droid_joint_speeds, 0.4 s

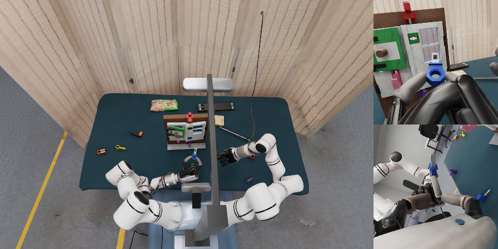R joints 27 -101 102 -112 73 102 -74, 292 -102 203, -13 98 -16, 39 -10 -92, 16, tips 14 96 114, 4 116 149, -8 78 94, -25 82 77, -43 76 77. L joints -48 -106 13 -71 115 81 139, 293 -3 198, 97 -24 8, -23 -96 -14, 24, tips 19 95 117, 44 116 141, 34 75 79, 51 74 70, 61 80 51. Camera -129 49 1255, 51 -2 -86, -2 -100 0

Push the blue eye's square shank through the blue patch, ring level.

[-0.04, 0.21, -0.11, -0.03, -0.14, 0.20, 0.06, 0.77, 0.000, 0.000, 0.000, 0.000, 0.000, 0.000, 0.000, 0.000, 0.000, 0.000, 0.000, 0.000, 0.000, 0.000, 0.000, 0.08, -0.12, -0.14, -0.02, -0.27, -0.13, -0.14, 1.00, 0.000, 0.000, 0.000, 0.000, 0.000, 0.000, 0.000, 0.000, 0.000, 0.000, 0.000, 0.000, 0.000, 0.000, 0.000]
